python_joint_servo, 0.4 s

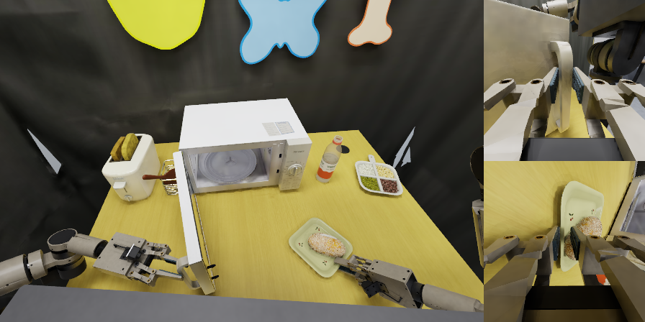R joints -11 86 71 116 -44 -84 -104, 304 -263 24, 50 49 -71, 51 50 70, 15. L joints -82 -49 135 -106 54 -55 -67, 222 163 176, -17 -98 -1, -98 17 0, 20. Base. Head 3 45. Camera 75 7 673, 70 5 -71, 6 -100 -2
right.servo_j([-0.191, 1.510, 1.243, 2.024, -0.769, -1.471, -1.809])
right.gripper.move(0.015)
left.servo_j([-1.439, -0.854, 2.350, -1.856, 0.941, -0.961, -1.178])
left.gripper.move(0.020)
base.move(0.000, 0.000, 0.000)
head.move(0.054, 0.780)

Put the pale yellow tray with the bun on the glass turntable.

right.servo_j([-0.202, 1.505, 1.245, 2.016, -0.772, -1.485, -1.811])
right.gripper.move(0.000)
left.gripper.move(0.017)
head.move(0.053, 0.779)
